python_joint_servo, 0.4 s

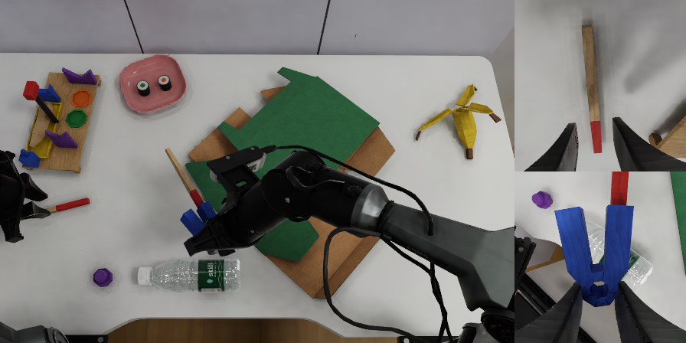R joints 56 97 -71 21 50 14, 171 51 176, -8 44 -89, 48 -76 -43, 26. L joints 32 106 -53 -23 49 -58, 273 394 40, 8 -30 -95, 96 28 -1, 30. Camera -5 2 856, 39 -1 -92, 0 -100 1
right.servo_j([0.981, 1.696, -1.231, 0.365, 0.875, 0.248])
right.gripper.move(0.026)
left.servo_j([0.562, 1.843, -0.929, -0.400, 0.854, -1.021])
left.gripper.move(0.030)

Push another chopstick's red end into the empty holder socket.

right.gripper.move(0.000)
left.servo_j([0.542, 1.874, -0.891, -0.427, 0.772, -0.981])
